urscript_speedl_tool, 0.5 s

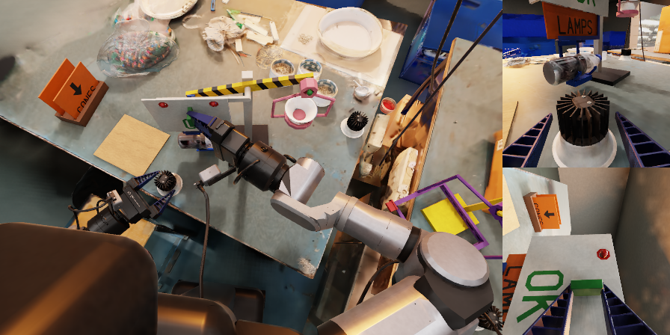R -135 490 301, -85 0 53, 0 -100 0, 34. L -265 722 220, 75 -6 66, 66 0 -75, 79. Camera 762, 0 94 35, 100 0 0

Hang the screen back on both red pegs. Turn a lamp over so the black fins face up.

speedl(in_tool([-0.002, -0.006, 0.002, 0.00, 0.00, 0.00]), a=5) # right
rq_move(201) # right
speedl(in_tool([0.000, 0.000, 0.000, 0.00, 0.00, 0.00]), a=5) # left
rq_move(59) # left
